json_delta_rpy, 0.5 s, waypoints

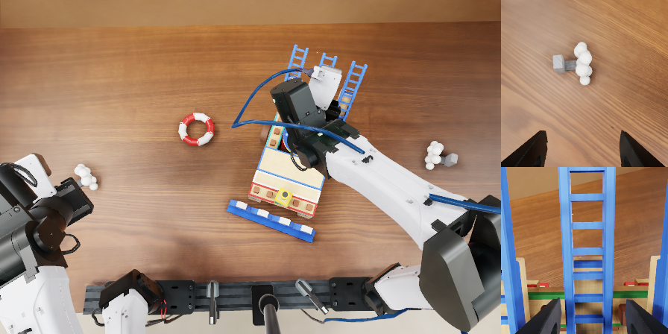R 413 -126 166, 77 -30 -57, -35 -94 2, 43. L 195 377 191, 48 30 -82, 53 -85 0, 45. Camera 61 29 780, 30 -1 -95, -2 -100 0

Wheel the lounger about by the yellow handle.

{"right": {"position": {"x": -30.8, "y": 13.8, "z": 41.5}, "rotation": {"roll": 0.5, "pitch": 0.2, "yaw": 2.6}}, "left": {"position": {"x": 0.0, "y": 0.2, "z": -0.1}, "grip": 0.50}}
